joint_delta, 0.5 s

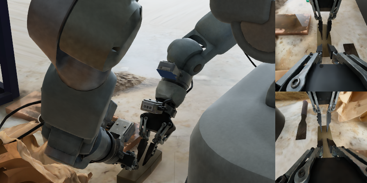R joints -52 64 -40 80 -2 -7 -28, 198 121 35, -3 73 -68, 100 5 1, 16. L joints 61 -33 30 -83 -9 -16 30, 196 159 44, 3 -70 -71, -100 -5 0, 17. Camera -318 885 697, 51 -73 -46, -82 -57 0

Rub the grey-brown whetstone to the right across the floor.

R493443509514509523491501 L494467507475516549489501
